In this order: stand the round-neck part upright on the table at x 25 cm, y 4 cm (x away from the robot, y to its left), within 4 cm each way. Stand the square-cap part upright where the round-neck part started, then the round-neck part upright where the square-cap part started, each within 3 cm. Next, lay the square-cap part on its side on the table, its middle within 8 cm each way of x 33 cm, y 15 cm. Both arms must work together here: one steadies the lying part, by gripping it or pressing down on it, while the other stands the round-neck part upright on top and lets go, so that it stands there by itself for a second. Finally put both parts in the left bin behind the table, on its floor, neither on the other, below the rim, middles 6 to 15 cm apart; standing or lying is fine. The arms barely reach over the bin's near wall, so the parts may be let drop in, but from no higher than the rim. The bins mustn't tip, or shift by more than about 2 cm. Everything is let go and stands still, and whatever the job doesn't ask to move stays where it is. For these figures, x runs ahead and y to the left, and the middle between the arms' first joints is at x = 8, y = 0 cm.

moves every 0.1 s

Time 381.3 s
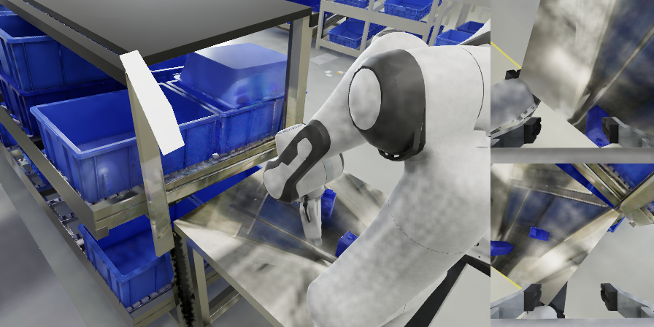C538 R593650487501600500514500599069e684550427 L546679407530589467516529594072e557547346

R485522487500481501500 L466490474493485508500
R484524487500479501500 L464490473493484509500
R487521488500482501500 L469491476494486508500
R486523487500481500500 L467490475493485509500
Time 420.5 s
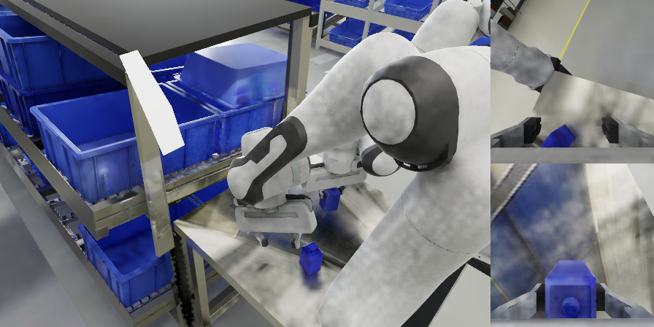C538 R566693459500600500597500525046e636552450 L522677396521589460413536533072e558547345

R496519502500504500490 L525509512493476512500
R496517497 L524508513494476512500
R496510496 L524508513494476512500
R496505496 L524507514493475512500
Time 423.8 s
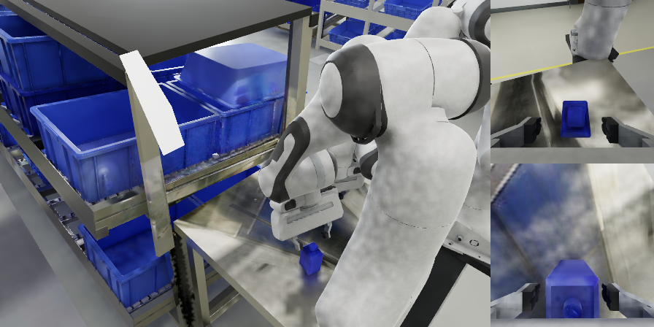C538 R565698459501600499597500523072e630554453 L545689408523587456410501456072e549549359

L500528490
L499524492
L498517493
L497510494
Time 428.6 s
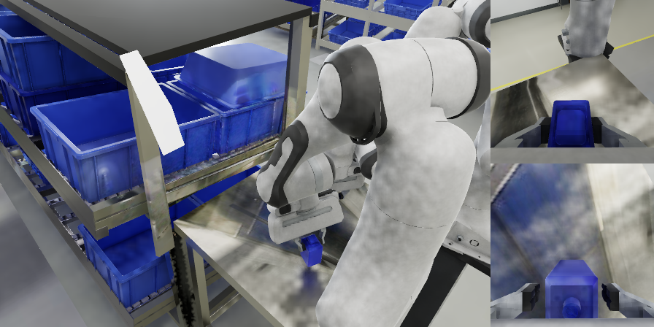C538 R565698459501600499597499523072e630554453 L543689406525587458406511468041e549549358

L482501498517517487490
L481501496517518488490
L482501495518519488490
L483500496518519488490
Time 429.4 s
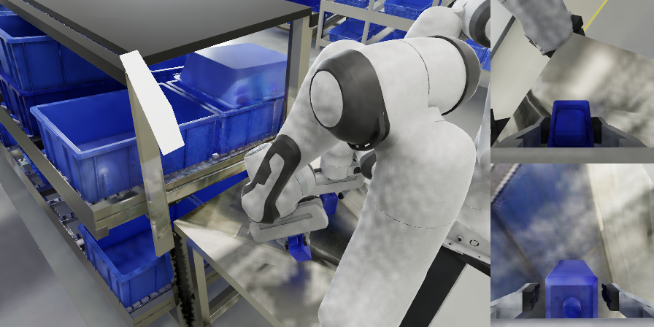C538 R566698459501600499597499523072e630554453 L534690407539588474411543512041e546549357

L486503496518519488490
L488504497518519488490
L489505498517519487490
L490506499517518487490
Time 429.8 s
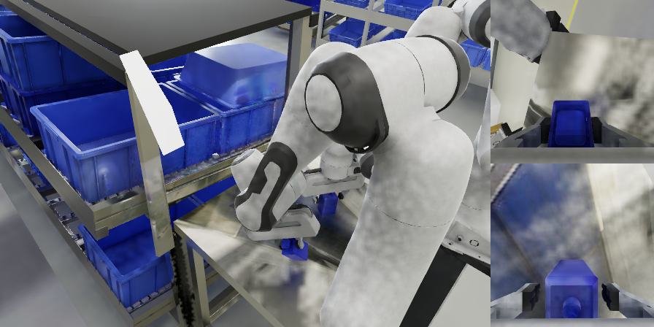C538 R566698459501600499597499523072e630554453 L531690406545587479420549534041e544549357

L490505500516518486490
L491505501516518485490
L492504502515519484490
L494504502516519484490
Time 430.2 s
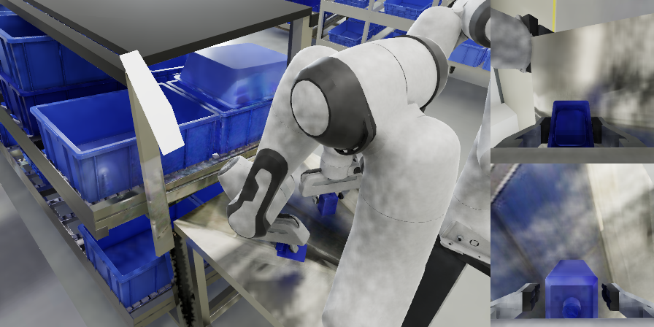C538 R566698459501600499597499523072e630554453 L528691406553583483438552559041e539551359

L495504503516519484490
L495504503516518484490
L496504502515518484490
L496504502515518484490
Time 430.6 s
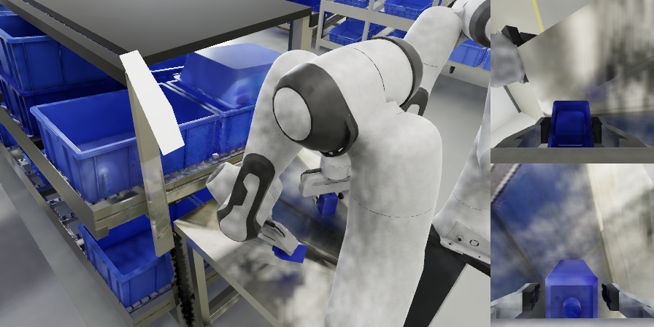C538 R566698459501600499597499523072e630554453 L526692406562577484459549577041e533553361

L496505502515519484490
L496505502515519484490
L495506501515519484490
L495506500515520484490
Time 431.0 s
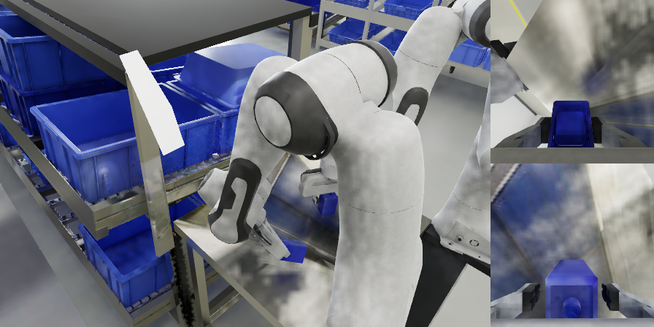C538 R566698459501600499597499523072e630554453 L526693406570569483482540590041e526556363

L495506498515520484490
L495507498515521485490
L495507498515521485490
L496507498514521485490
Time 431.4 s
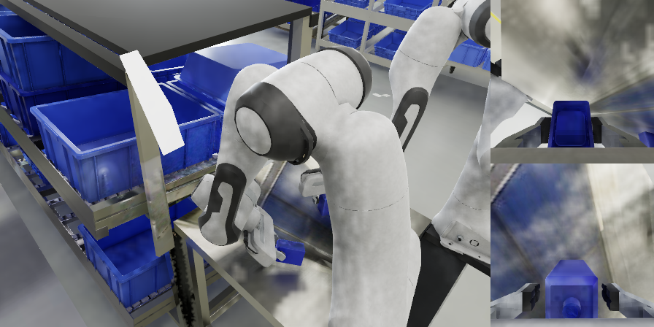C538 R566698459501600499597499523072e630554453 L525694406575563480502528596041e520559366

L497507499514521485490
L498507499514521485490
L498508499514521485490
L499511499512518487490
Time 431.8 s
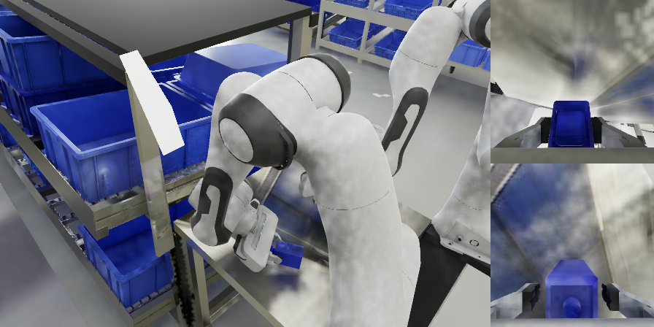C538 R566698459501600499597499523072e630554453 L525696405579554472527509596041e514564369

L499514500510515489490
L499516500506510492490
L499515500503506495490
L499511499501504497490
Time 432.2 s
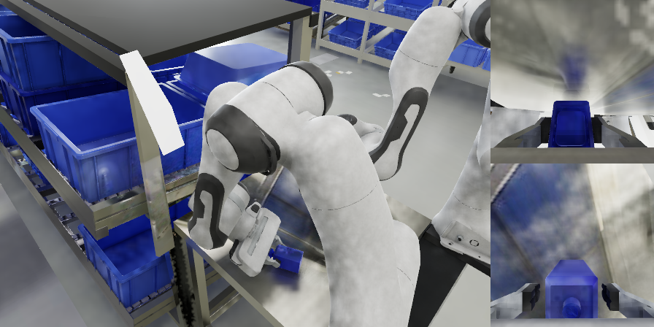C538 R566698459501600499597499523072e630554453 L525701406581550469536500593041e509569371

L499509499501503498490
L498509499
L498508498
L498507498
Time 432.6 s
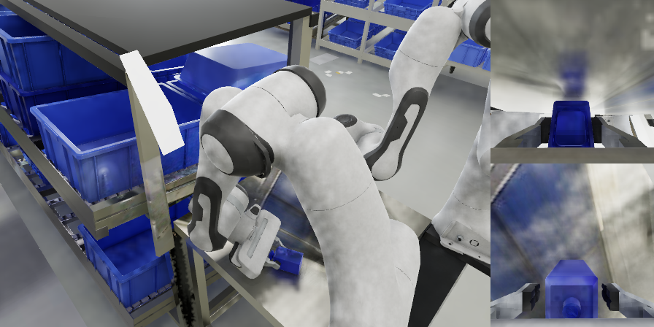C538 R566698459501600499597499523072e630554453 L525702406581549469536499593041e507571372

L498505498
L497504498
L497503498
L497503498
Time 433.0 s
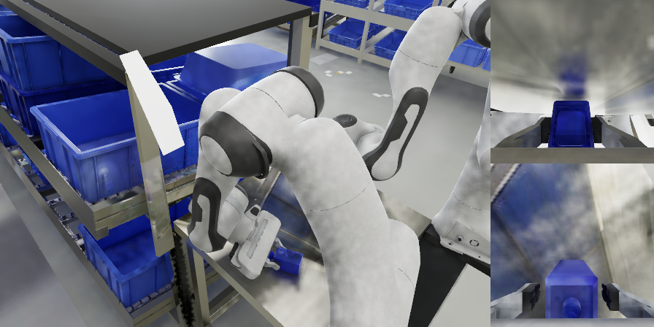C538 R566698459501600499597499523072e630554453 L525703406581549468537499593041e506571372

L498503498
L498502498500501501527
L499502499500500501527
L499502499500500501526
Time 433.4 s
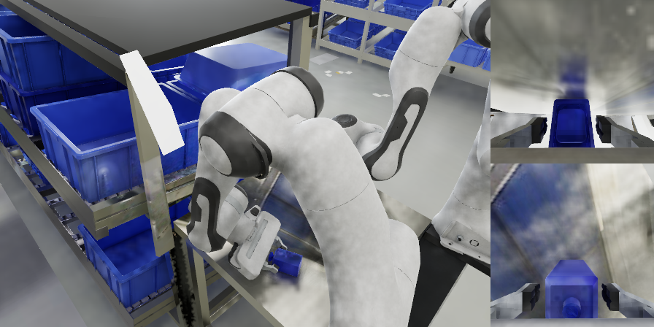C538 R566698459501600499597499523072e630554453 L524703405581549467538499593058e506571372

L500502500500500501509
hold
hold
hold
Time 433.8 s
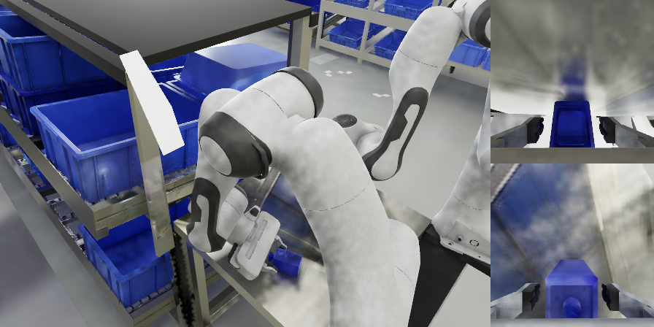C538 R566698459501600499597499523072e630554453 L524704405581550468538499593066e506571372

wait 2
L501497500
L500493500
L500493499
L500493499
L500493499
L500493499
L500493499
L500494499
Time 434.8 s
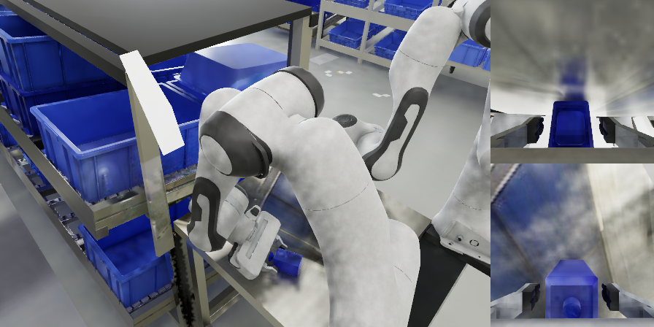C538 R566698459501600499597499523072e630554453 L524704406580550467538499592066e507571372

L500494499
L501495498
L502496498
L502497498
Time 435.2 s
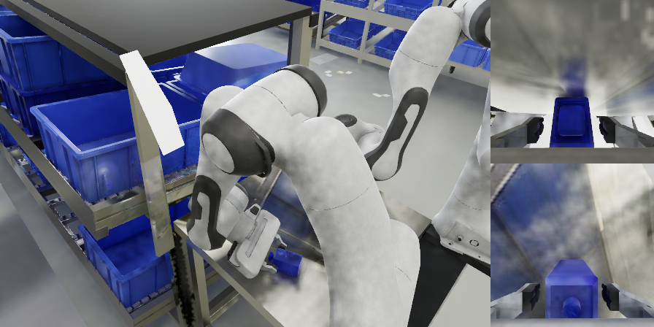C538 R566698459501600499597499523072e630554453 L524702405580550467538499592066e507570372

L502499499
hold
hold
hold
hold
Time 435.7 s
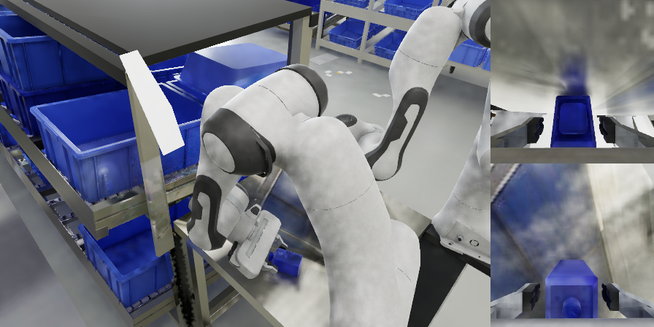C538 R566698459501600499597499523072e630554453 L524702405580550467538500592066e508570372

R500500500500500500460 L500500502500499500460
R500500500500500500460 L500500502500499500460
R500500500500500500460 L500500501500499500460
R500500500500500500460 L500501501500499500461
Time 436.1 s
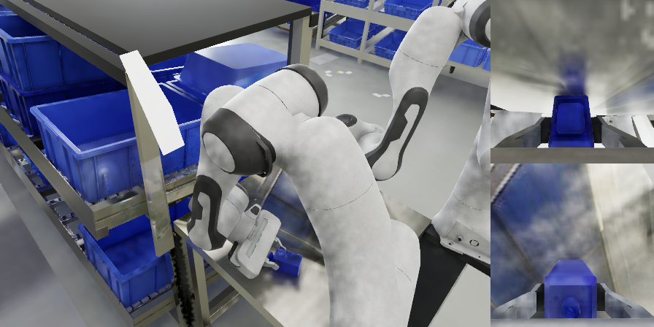C538 R565698459501600499597499523046e630554453 L524702405580550467538500593041e508570372

R500500500500500500460 L500501501500500500461
R500500500500500500460 L500501501500500500461
R500491500 L500503500
R500481500 L500505500
R500471500 L500505500
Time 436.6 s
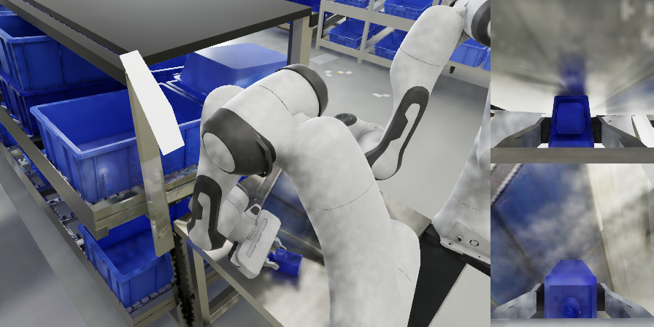C538 R565697459501600499597499523046e631554453 L524702405580550467538500593041e508570372

R500465501 L500505500
R501465501 L500505501
R503470500 L500505501
R504475500 L500505501
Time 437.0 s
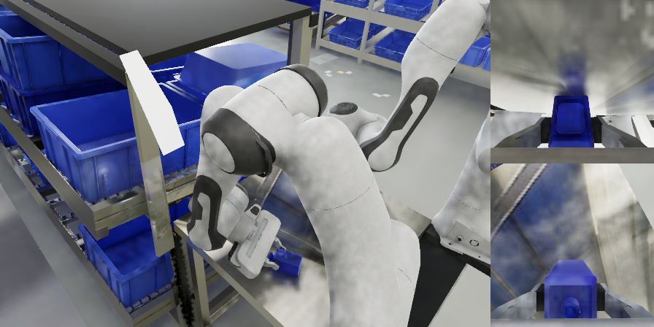C538 R564687459501600500597499523046e639550448 L524702405580550467538500593041e508570372

R505483500 L500504501
R504487500 L500504501
R503488500 L500504501
R503488499 L500504501
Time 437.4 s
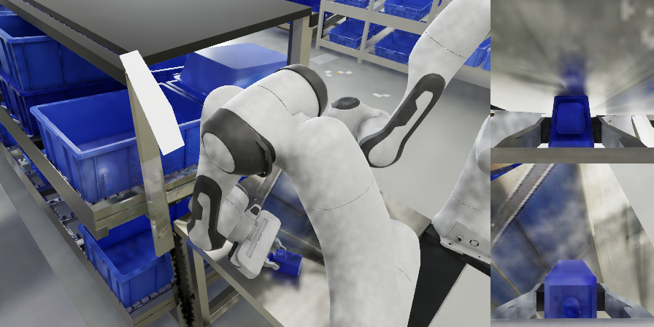C538 R565684459501600500597499524046e643549445 L524702405580550467538500593041e508570372

R502487499 L500504501
R502486499 L500504501
R502488499 L500504501
R502491498 L500504501
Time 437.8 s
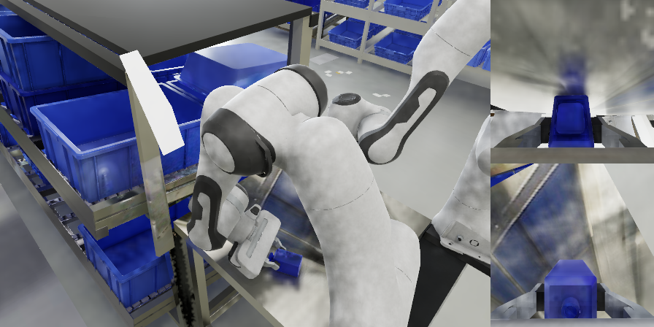C538 R565681459501600500597499524046e645548443 L524702405580550467538500593041e508570372

R501494498 L500504501
R501496498 L500504501
R501497498 L500504501
R501497498 L500504501
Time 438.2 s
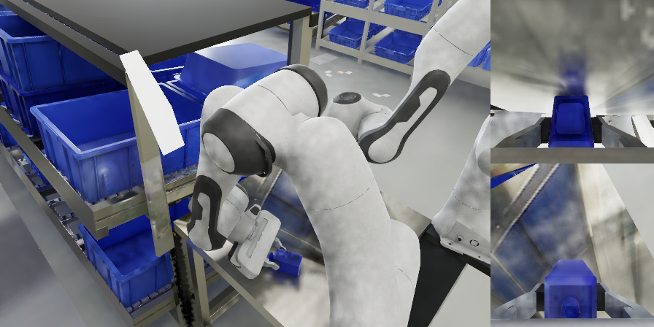C538 R565681459501600500597499523046e646548443 L524702405580550467538500593041e508570372

R501497498 L500504501
R501498498 L500504501
L500504501
L500504501
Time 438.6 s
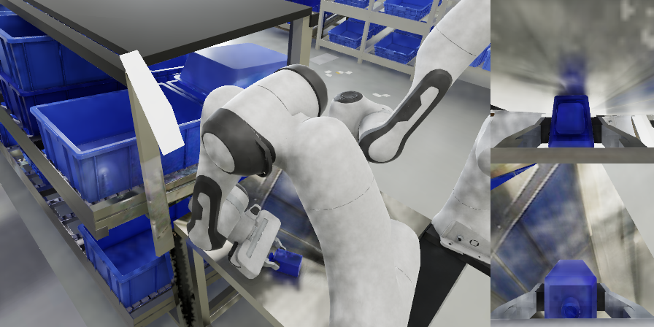C538 R566680459501600500597499523046e647548442 L524702405580550467538500593041e508570372

L500504501
L500504501
L500504501
R494500493500496500490 L500504501
R489500485500493500490 L500504501
R481500474500487500490 L500504501
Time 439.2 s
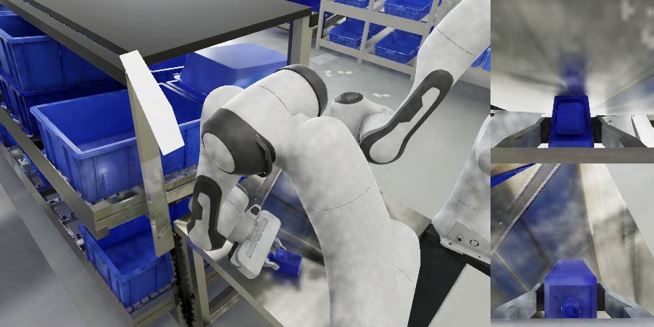C538 R565680457501600500596500527046e647548441 L524702405580550467538500593041e508570372

R474499465500483500490 L500504501
R473500469500484500490 L500504501
R470502468500483500490 L500504501
R468504468500481499490 L500504501
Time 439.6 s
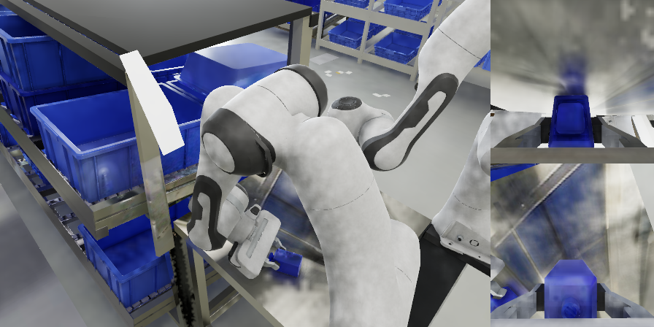C538 R560678446499600500591501542046e645548440 L524702405580550467538500593041e508570372

R470506471500483499490 L500504501
R467507468499482498490 L500504501
R466507466499481498490 L500504501
R468507469500482499490 L500504501
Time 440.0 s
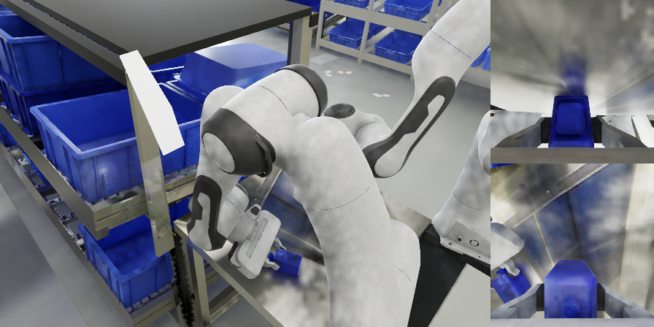C538 R554678437499600500583500555046e642549441 L524702405580550467538500593041e508570372

R466507467500481499490 L500504501
R465507466500480499490 L500504501
R467507469500483499490 L500504501
R465507467499482499490 L500504501
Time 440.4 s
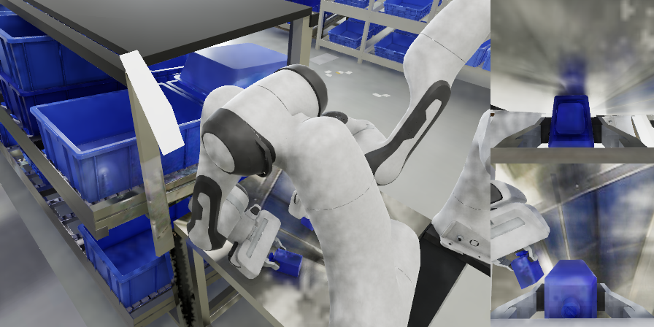C538 R547677427499600500571500570046e636551441 L524702405580550467538500593041e508570372

R464508466500481498490 L500504501
R467508470500483498490 L500504501
R465508467500482499490 L500504501
R464509466500481499490 L500504501
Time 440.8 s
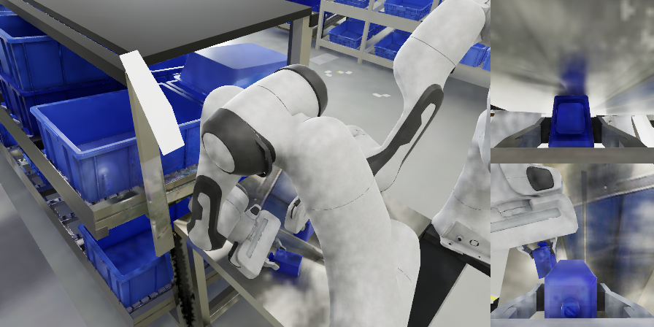C538 R540677415500600500556500583046e629554442 L524702405580550467538500593041e508570372

R466509469500483499490 L500504501
R468513472500485499490 L500504501
R471517478500487499490 L500504501
R474520483500489499490 L500504501
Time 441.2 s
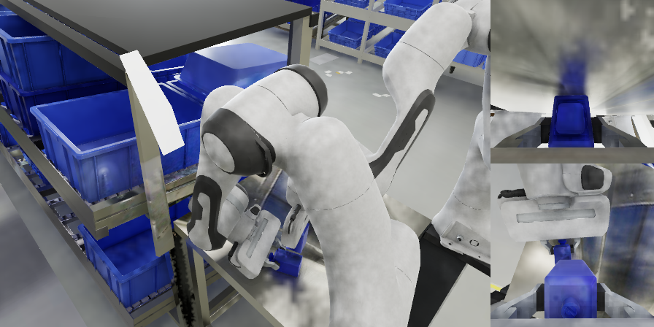C538 R534677406500600500543500590046e623557442 L524702405580550467538500593041e508570372

R478519488500492499490 L500504501
R482520494500495499490 L500504501
R485520499501497500490 L500504501
R487520502 L500504501
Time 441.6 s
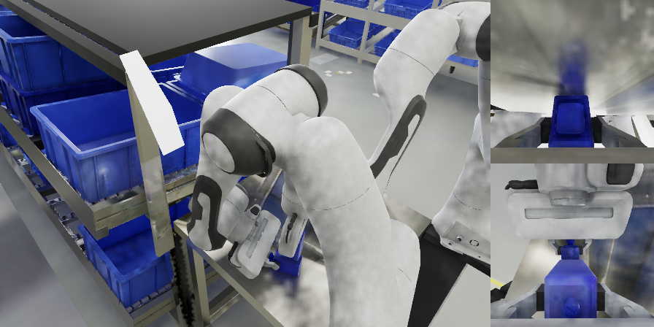C538 R532680404501600499538500592046e618560443 L524702405580550467538500593041e508570372

R488518503 L500504501
R488518502 L500504501
R488518502 L500504501
R488517501 L500504501
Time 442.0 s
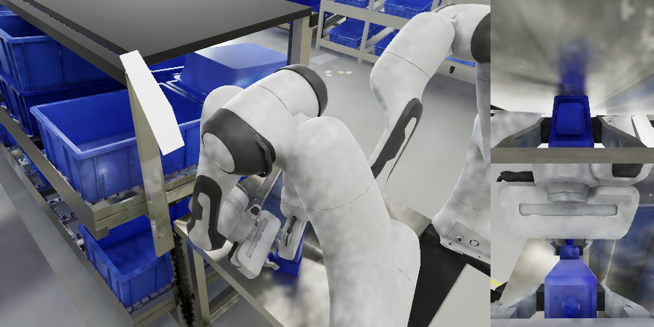C538 R532683404502600500537499593046e617561443 L524702405580550467538500593041e508570372

R488515501 L500504501
R488513501 L500504501
R488511501 L500504501
R488511501 L500504501
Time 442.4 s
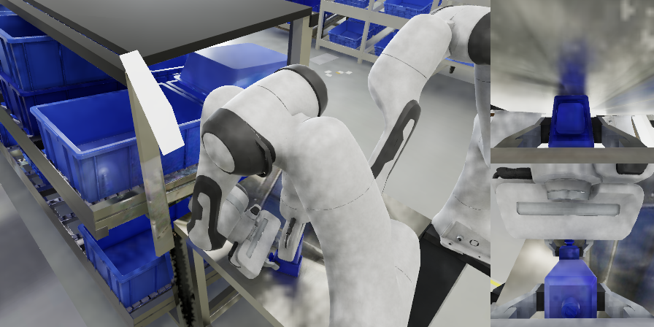C538 R531684404501600500536499593046e616562443 L524702405580550467538500593041e508570372

R489510501 L500504501
R492508500 L500504501
R496504499499501500533 L500504501
R499503499499500500533 L500504501
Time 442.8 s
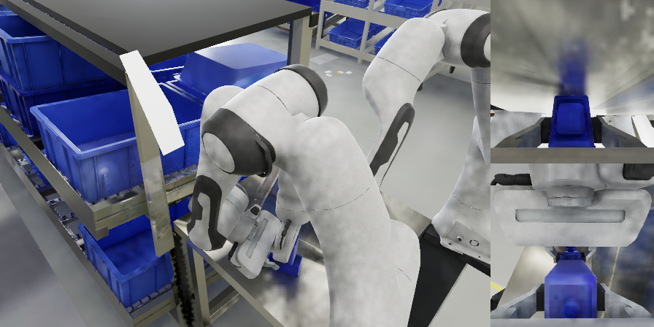C538 R528686404500600500537500593056e613563444 L524702405581550467538500593041e508570372

R501503500500500499532 L500504501
R502501500500500500512 L500504501
L500504501
R501497501 L500504501
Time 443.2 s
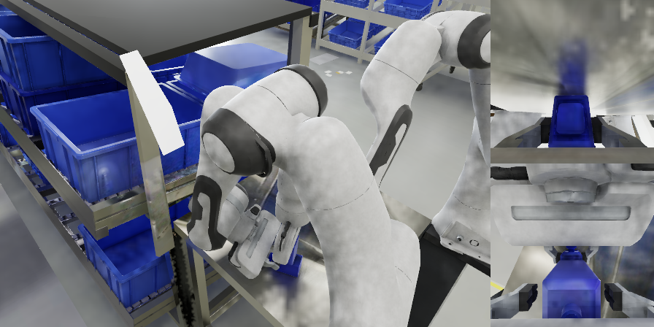C538 R528687404500600500537500593078e612564444 L524702405581550467538500593041e508570372

R501497501 L500504501
R501497501502500504500 L500504501
R501497501503500507500 L500504501
R501496501506500514500 L500504501
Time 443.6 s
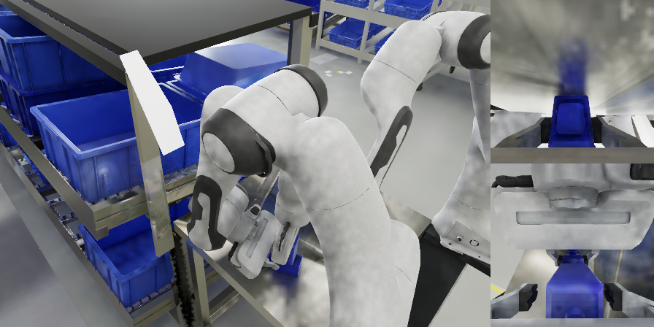C538 R527687404496600501537501593078e613564443 L524702405581550467538500593041e508570372

R504496502508500518500 L500504501
R507495503510500522500 L500504501
R509493503510501523500 L500504501
R509491503510501524500 L500504501
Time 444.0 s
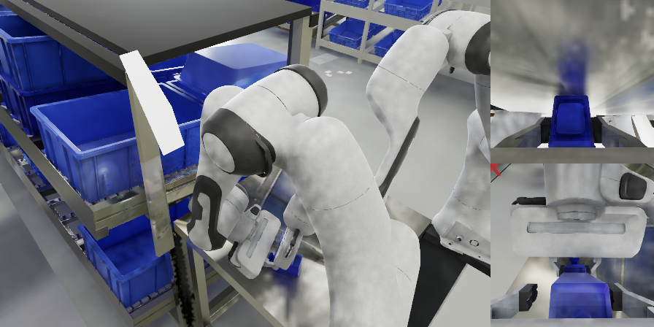C538 R525688404476597510536500593078e614563438 L524702405581550467538500593041e508570372

R508490504509501523500 L500504501
R508490504507501519500 L500504501
R506490504505502515500 L500504501
R505491504503502509500 L500504501
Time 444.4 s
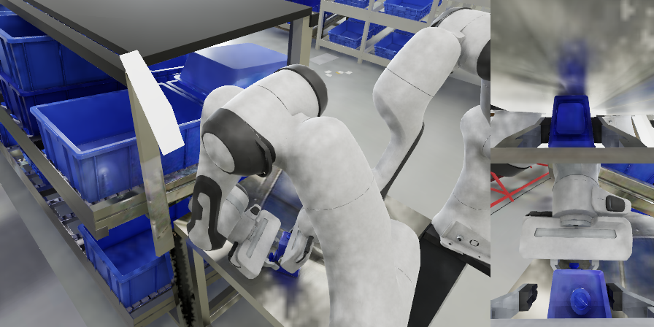C538 R526687403455588518536499593078e616562431 L524702405581550467538500593041e508570372

R504491504501502505500 L500504501
R504492505501502503500 L500504501
R503492506 L500504501
R504493506 L500504501
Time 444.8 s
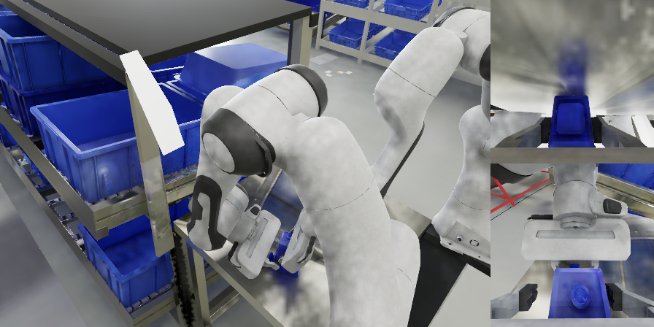C538 R526687403453586518537500593078e617562430 L524702405581550467538500593041e508570372

R504493505 L500504501
R504494505 L500504501
R504496503 L500504501
R503498502 L500504501
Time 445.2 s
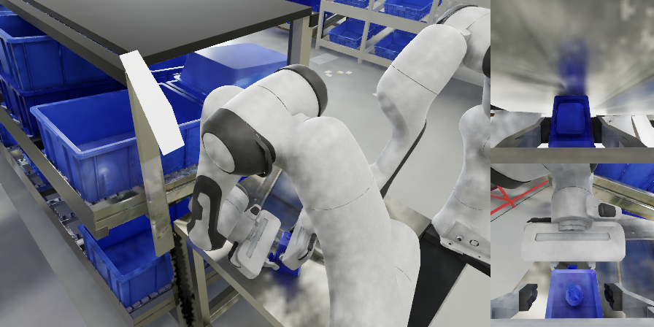C538 R527685404452586519537501593078e618561430 L524702405581550467538500593041e508570372

R502499501 L500504501
L500504501
L500504501
L500504501
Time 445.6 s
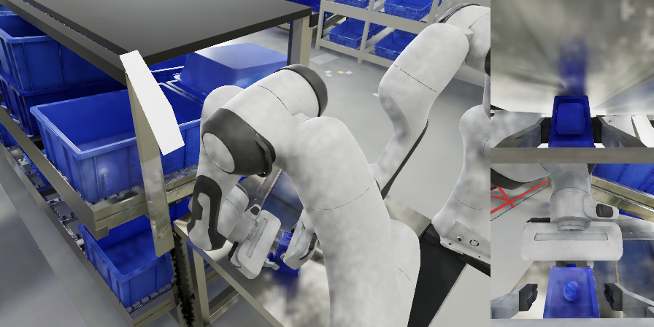C538 R527685404452586519538500593078e619560431 L524702405581550467538500593041e508570372

L500504501
L500504501
R499501500500500499460 L500504501
R499501500500500499460 L500504501
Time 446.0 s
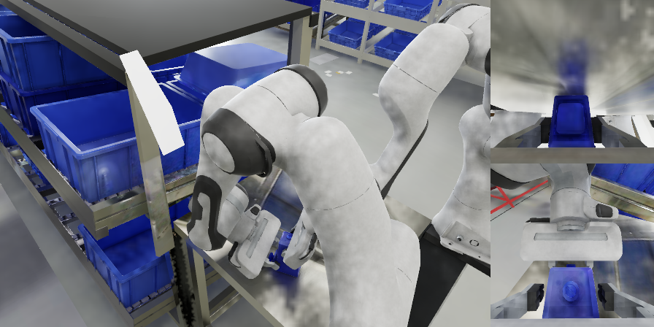C538 R527685405452586520538500593054e619560430 L524702405581550467538500593041e508570372

R499501500500500499460 L500504501
R499501499500500499460 L500504501
R499501499500500499460 L500504501
R499501499500500499460 L500504501
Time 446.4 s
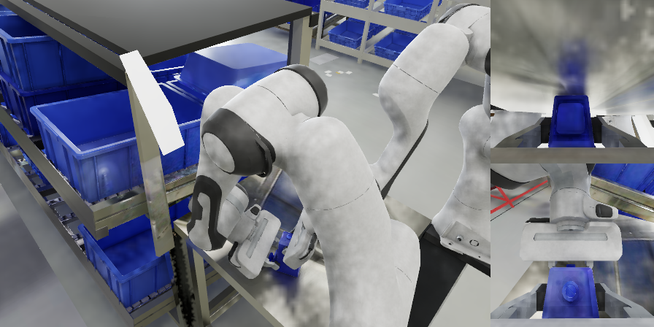C538 R527685405452586520538500592046e619560431 L524702405581550467538500593041e508570372

R500489500500499500490 L500504501
R501478501500499501490 L500504501
R506458511501498504490 L500504501
R513442522502498505490 L500504501
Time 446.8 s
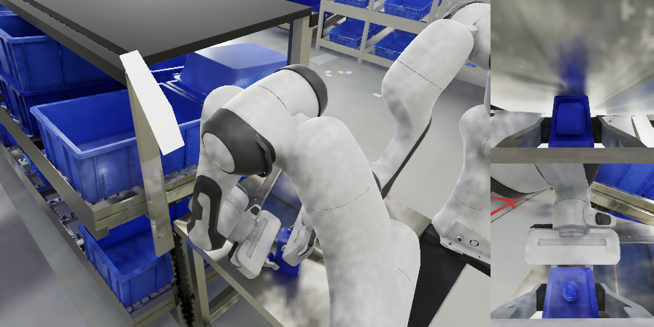C538 R526682405452585520537500593046e620559431 L524702405581550467538500593041e508570372

R511444534502498505490 L500504501
R507451542502499505490 L500504501
R502462545502499505490 L500504501
R502477534500499503490 L500504501
